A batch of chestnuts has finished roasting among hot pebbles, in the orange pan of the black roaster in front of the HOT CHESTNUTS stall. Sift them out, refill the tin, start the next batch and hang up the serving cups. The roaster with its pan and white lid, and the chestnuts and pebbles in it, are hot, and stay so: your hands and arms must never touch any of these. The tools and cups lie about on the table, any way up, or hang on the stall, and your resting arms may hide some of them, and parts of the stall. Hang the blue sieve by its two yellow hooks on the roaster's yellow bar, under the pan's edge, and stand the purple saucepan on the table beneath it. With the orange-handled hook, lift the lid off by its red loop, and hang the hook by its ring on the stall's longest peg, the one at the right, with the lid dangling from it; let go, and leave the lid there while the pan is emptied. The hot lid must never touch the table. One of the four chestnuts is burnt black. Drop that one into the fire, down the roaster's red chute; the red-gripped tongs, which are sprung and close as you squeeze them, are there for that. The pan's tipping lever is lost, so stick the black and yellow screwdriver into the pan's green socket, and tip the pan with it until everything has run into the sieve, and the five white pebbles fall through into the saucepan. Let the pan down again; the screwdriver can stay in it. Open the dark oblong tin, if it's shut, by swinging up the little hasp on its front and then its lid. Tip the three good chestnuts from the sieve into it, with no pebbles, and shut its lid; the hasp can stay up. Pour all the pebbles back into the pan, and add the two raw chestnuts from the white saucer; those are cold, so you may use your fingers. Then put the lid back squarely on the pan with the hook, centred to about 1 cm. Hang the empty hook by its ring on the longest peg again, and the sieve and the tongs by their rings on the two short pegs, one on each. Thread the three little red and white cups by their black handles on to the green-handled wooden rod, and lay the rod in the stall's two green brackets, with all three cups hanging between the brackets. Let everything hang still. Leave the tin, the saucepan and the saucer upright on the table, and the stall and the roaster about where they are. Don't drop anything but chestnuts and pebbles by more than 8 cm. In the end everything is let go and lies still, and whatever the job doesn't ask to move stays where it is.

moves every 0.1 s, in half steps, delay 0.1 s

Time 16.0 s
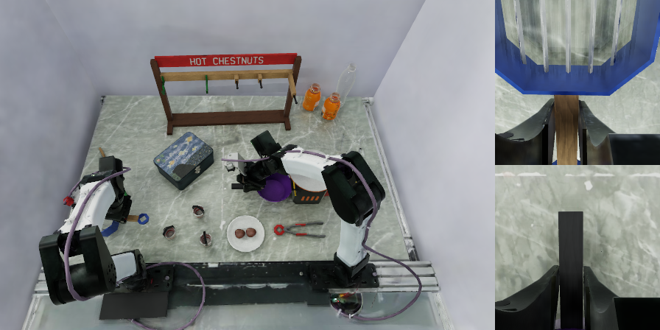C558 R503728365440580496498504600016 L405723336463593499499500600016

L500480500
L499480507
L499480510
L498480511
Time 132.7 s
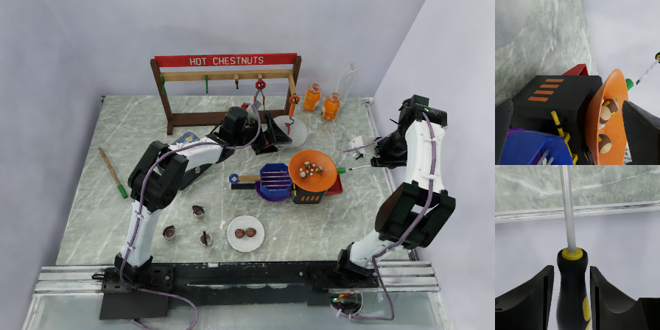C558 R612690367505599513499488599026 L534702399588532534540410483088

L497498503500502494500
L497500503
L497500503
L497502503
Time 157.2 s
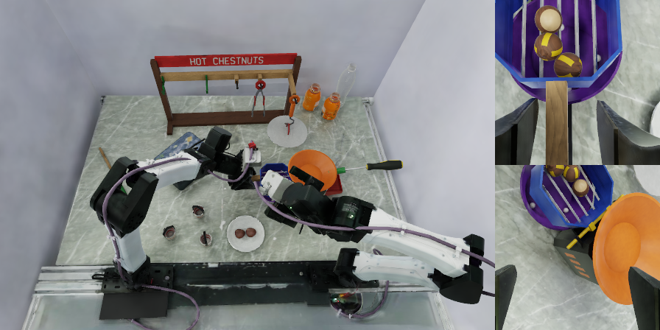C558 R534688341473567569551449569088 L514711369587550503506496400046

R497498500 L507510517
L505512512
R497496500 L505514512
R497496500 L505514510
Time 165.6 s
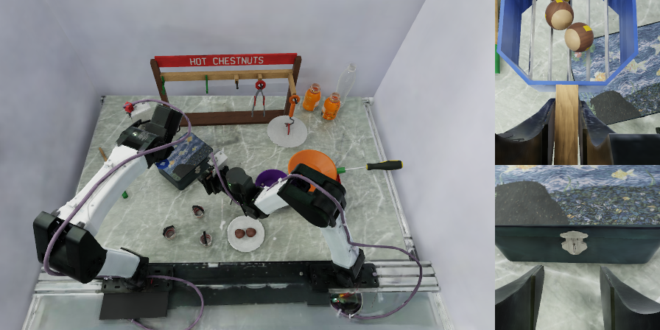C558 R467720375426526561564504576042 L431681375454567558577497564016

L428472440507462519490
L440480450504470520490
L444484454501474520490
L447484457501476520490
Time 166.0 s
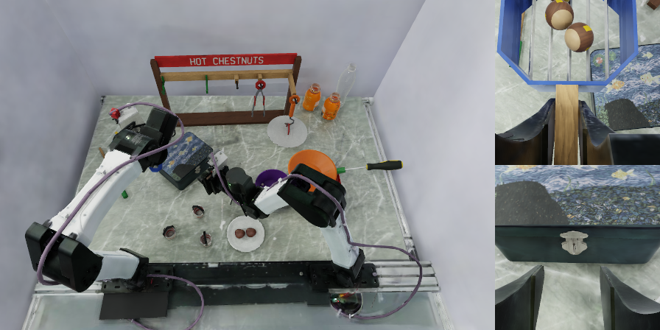C558 R467720375426526561564504576042 L427678370447564556569495572016

L447482457503478518490
L449480458503478518490
L449480461503478518490
L449482461501478520490
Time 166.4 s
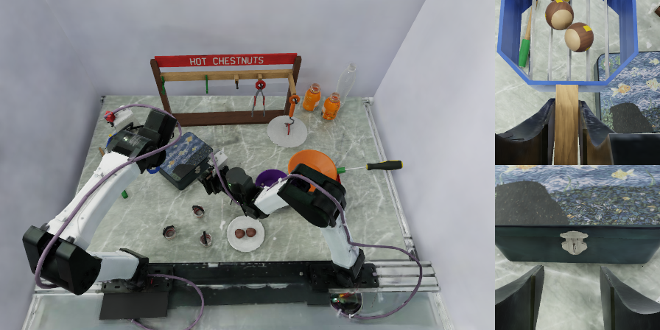C558 R467720375426526561564504576042 L425677368444563554565493575016

L451484462501480520490
L454486465500482521490
L457486468499486520490
L460488470499488520490
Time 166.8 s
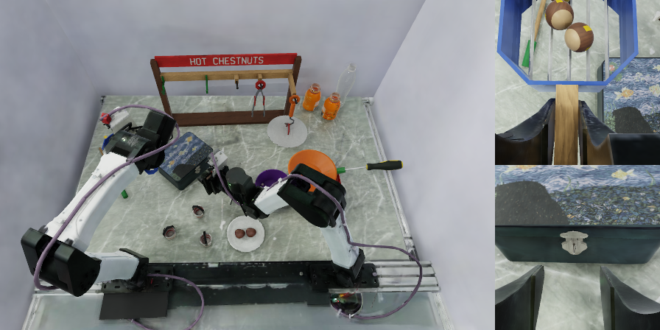C558 R467720375426526561564504576042 L424676366441562553562492578016

L461490471497488519490
L463490473497488519490
L463490473497488519490
L466490475497490519490
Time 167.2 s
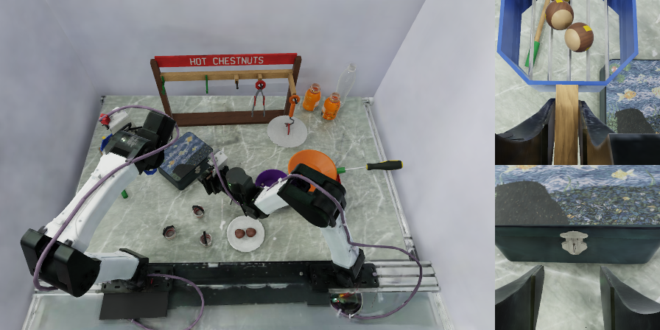C558 R467720375426526561564504576042 L423676365440561552561493579016

L472492481498492514490
L478496489498494511490
L487500494499496507490
L493504499
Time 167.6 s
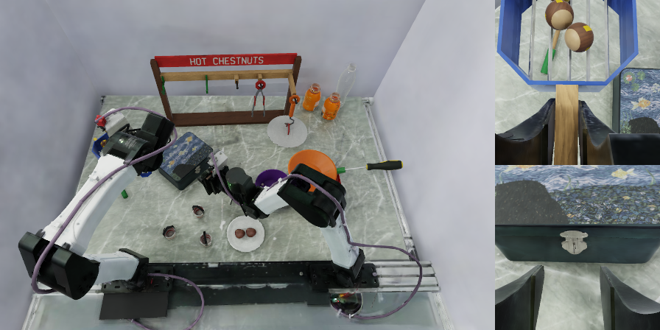C558 R467720375426526561564504576042 L420674363435557550559497581016

L499506502
L502508501
L502508501
L502508501
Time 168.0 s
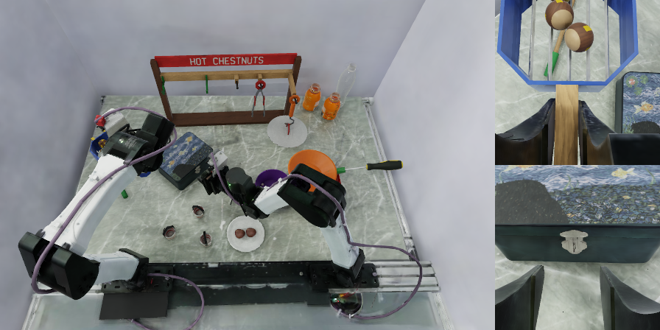C558 R467720375426526561564504576042 L419673363434556549558497581016

L502508501
L504508501
L504506501
L503504503
L502504501
L502504501
R492508506 L503502503
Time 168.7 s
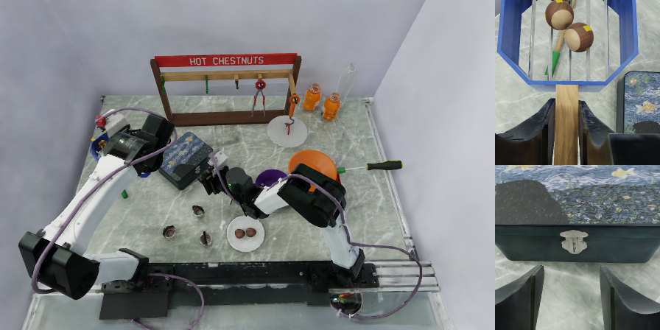C558 R467720375426526561564504576042 L419674362434557549558498581016

R487516512500502503500 L503500503
R484520515
R484534515
R488548514
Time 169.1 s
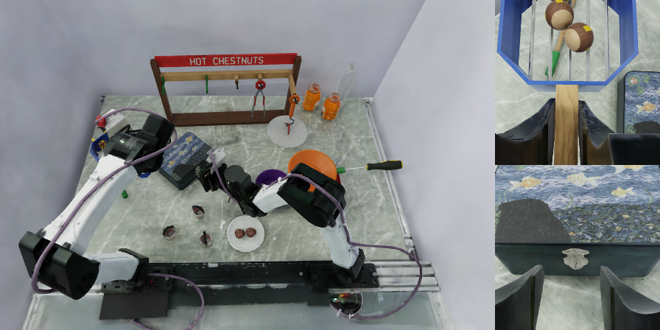C558 R465717377425523562564504576042 L419674362434557549558498581016

R489550512495500496500
R492544509
R494538510
R492538512
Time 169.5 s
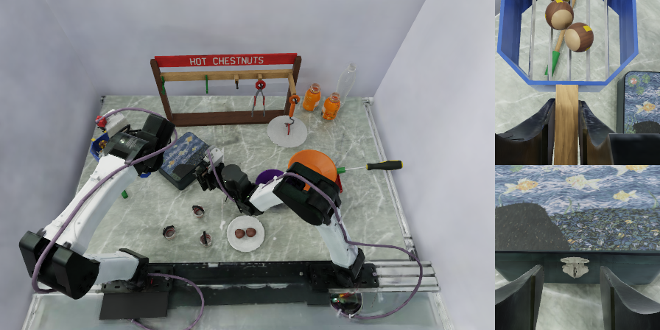C558 R463718379425523562564504576042 L419674363434557549558498581016

R489540512495500496500
R495546509494502495500
R500550503494500492500
R504550501494500492500
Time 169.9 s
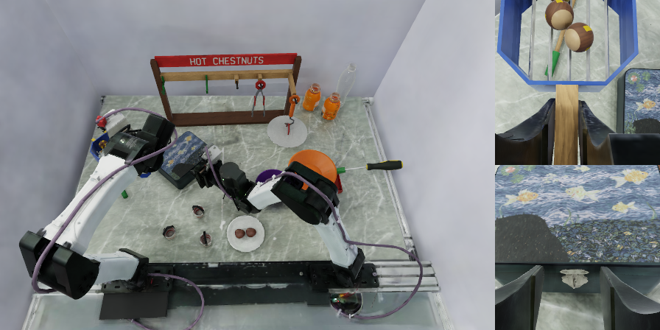C558 R461717381425521562565504576042 L419674363434557549558498581016

R504548498494500492500
R506548500494500492460
R504548498494500492460
R504544498494500492472
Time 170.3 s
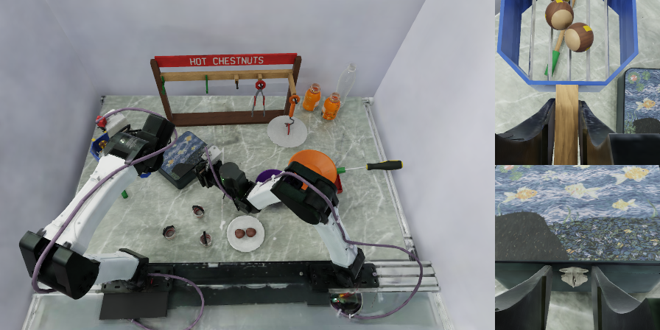C558 R461718381425521562565504576026 L419674363434557549558498581016

R505542497494500492477
R510542495494500492477
R511540494492500491477
R511540494492500491490
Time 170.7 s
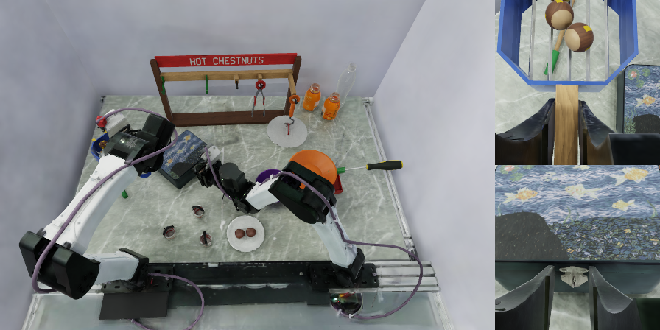C558 R460718381425519563565504576024 L419674363434557549559498581016

R511540494491500489490
R511540494491500489490
R511538494491500489490
R511536494492500491490
R511534494492500491490
R509534492492500491490
R509534492492500491490
R509534492492500491490
R509534492492500491490
R511534494492500491490
R509534492492500491490
R509534492492500491490
R511534494492500491490
R509534492492500491490
R509534492488500487490
R509534492485500481490
R509534492475500473490
R512534492469500465490
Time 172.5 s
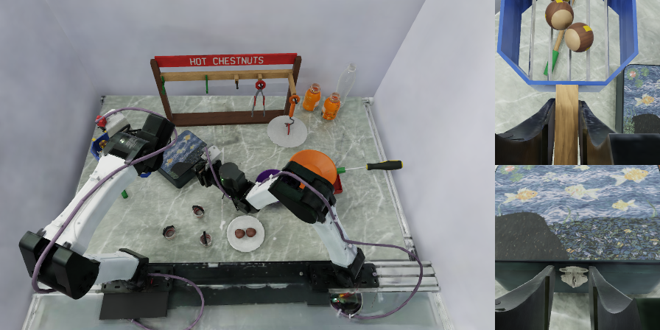C558 R460718382425520563564505576024 L419674363434557549559498581016

R516536488463500457490
R519536485459500453490
R521536482457500452490
R524536479455500451490
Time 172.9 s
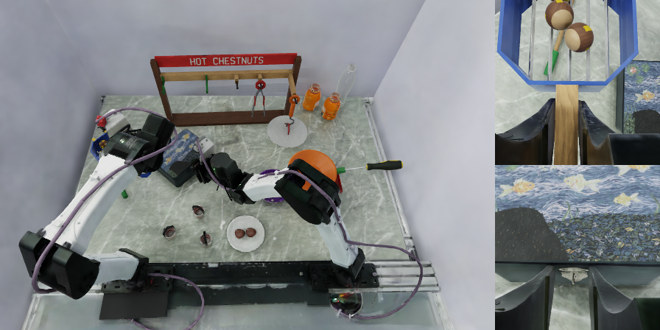C558 R458718383428537559565505576024 L419674363434557549559498581016

R529536475457500449490
R532536472457500449490
R533536471458500450490
R531534474460500455490
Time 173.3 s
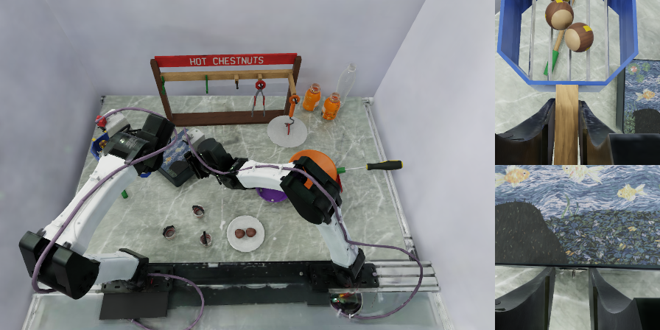C558 R458718384437558551566505575024 L419674363434557549559498581016

R531524474468500461490
R531514474474498469490
R529500475480498474490
R524486479485498481490
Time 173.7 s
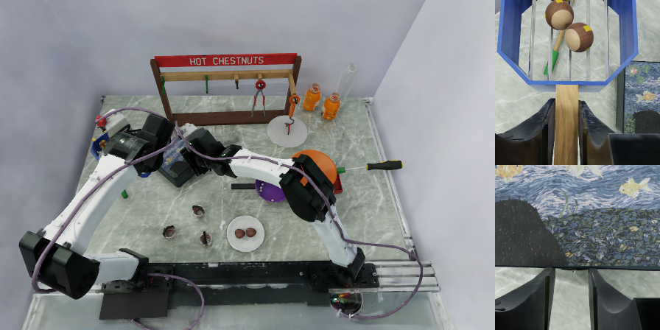C558 R459719383447573543567505574017 L419674363434557549559498581016

R509466489491500489490
R477408514506500508500
R451366535517500520500
R500500500500500500500
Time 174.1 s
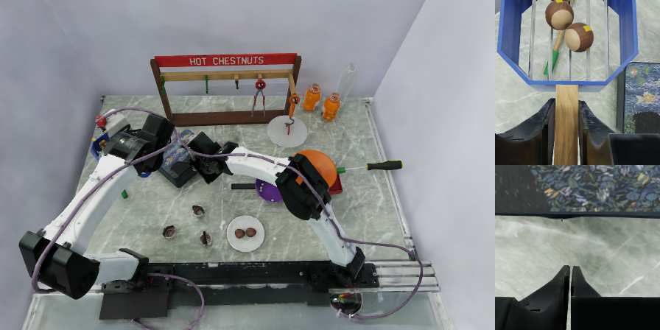C558 R467727377462588530568504574000 L419674363434557549559498581016

R500500500
R505516497
R478470516509500511500
R455428530519500524500
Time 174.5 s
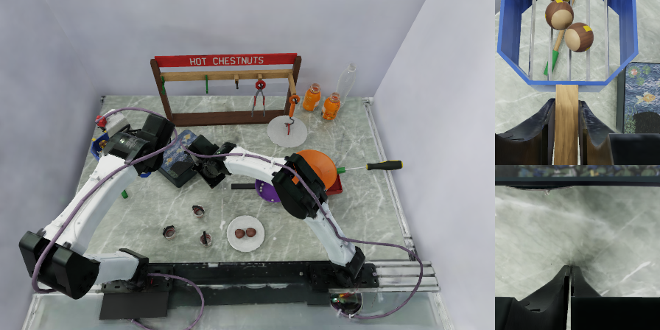C558 R472734373472593523568503573000 L419674363434557549559498581016

R451424535522500527500
R453410533520500526540
R457394531520500523540
R457374531521500524533
R453356536526500528500
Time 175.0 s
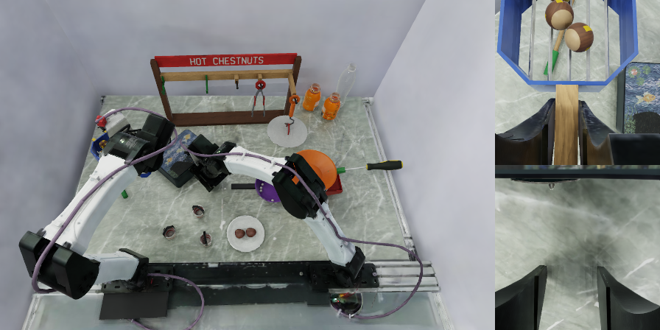C558 R473734372472594521568504573039 L419674363434557549559498581016

R450366539528500529500
R445370542535500539500
R442372542537500540500
R442374545537500540500
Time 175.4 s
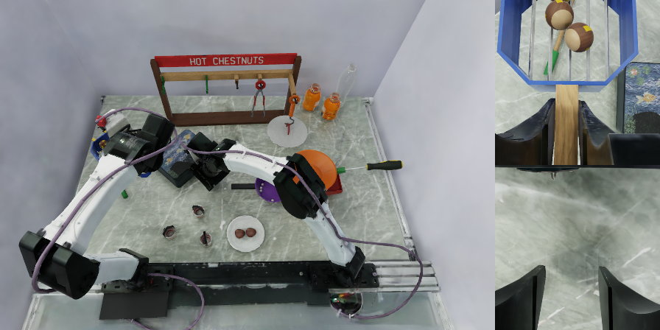C558 R474732371473594520568504573040 L419674363434557549559498581016

R438372547537500540500
R438376547535500539500
R438374547541500544500
R439374545540500543500
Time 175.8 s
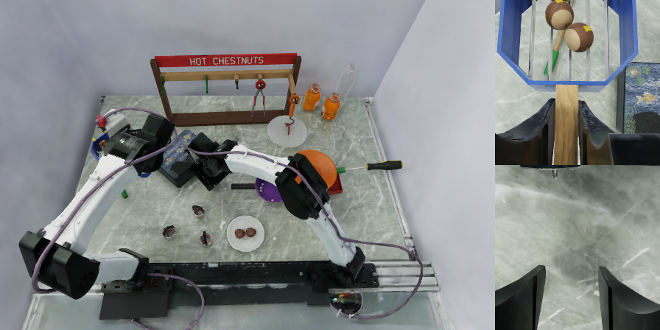C558 R473731372471593521568504573040 L419674363434557549559498581016

R435374547546500551500
R430380550551502555500
R431390549554502557500
R427388550555502561500
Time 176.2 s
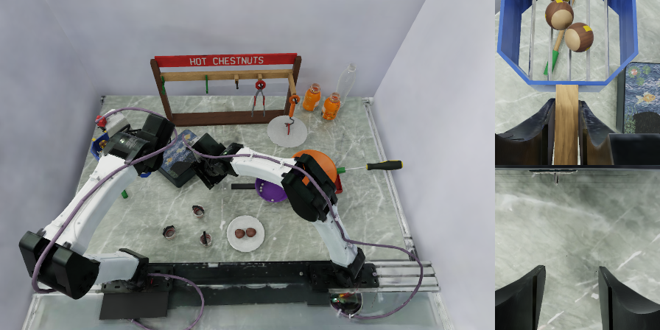C558 R473728373464588529568504573040 L419674363434557549559498581016

R423380549549500556500
R424372545543500551500
R428368543538500544500
R437374535534500537500
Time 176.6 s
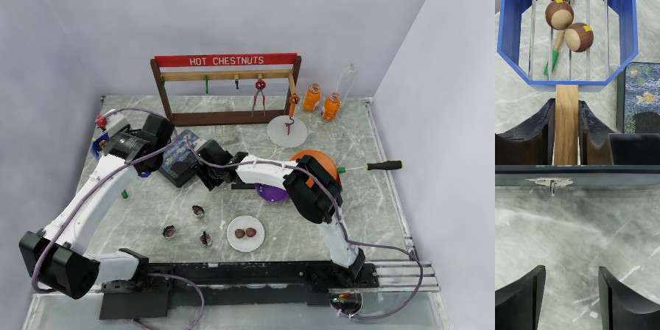C558 R471729375456582537568504573040 L419674363434557549559498581016

R440380532537500543500
R438382531545500549500
R437384533549500556500
R437388535551500557500
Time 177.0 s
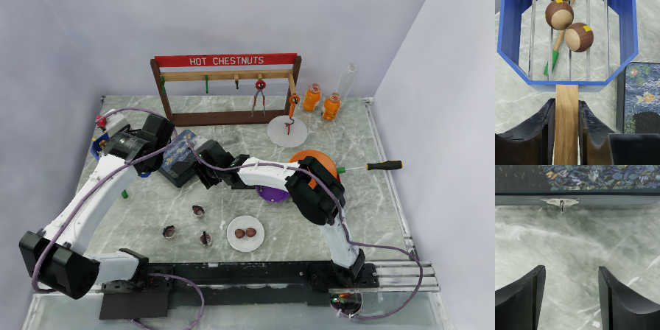C558 R468726376450575543568504573040 L419674363434557549559498581016

R436388540552500559500
R435384541554502560500
R436378540554502560500
R439378537554500560500
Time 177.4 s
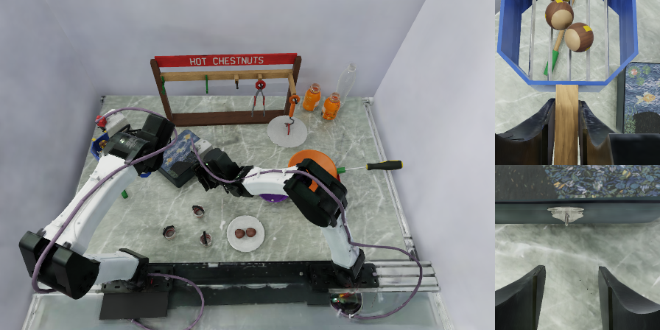C558 R466726377441562552568504573040 L419674363434557549559498581016

R446390535552500556500
R454404532549500553500
R459420528546500548500
R465436522543500545500
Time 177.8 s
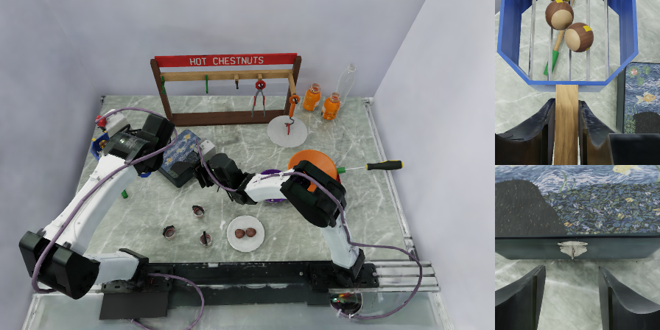C558 R462720380432542560568505573040 L419674363434557549559498581016

R469442518541500544500
R470438516541500544500
R473428513535500539500
R475420510531500532500
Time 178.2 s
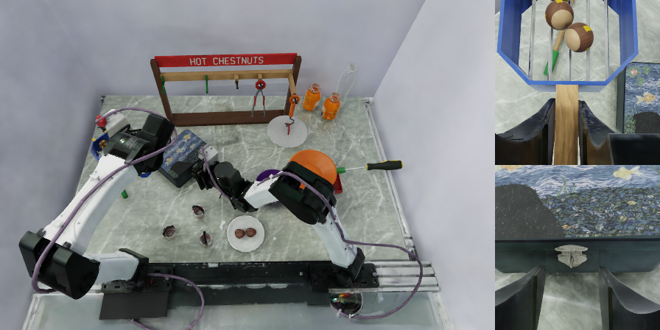C558 R460724382428528564568505574040 L419674363434557549559498581016

R479416509526500528500
R481422507524500524500
R482430505521500521500
R485436505518500519500
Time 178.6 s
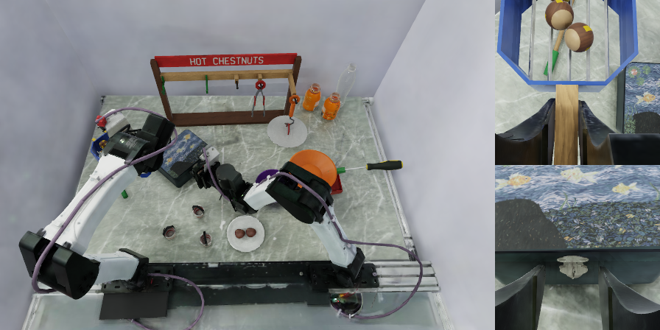C558 R460721382427523565567505574040 L419674363434557549559498581016

R486442504517500517500
R488452505514500515500
R492458506512500513500
R495466506508500512500
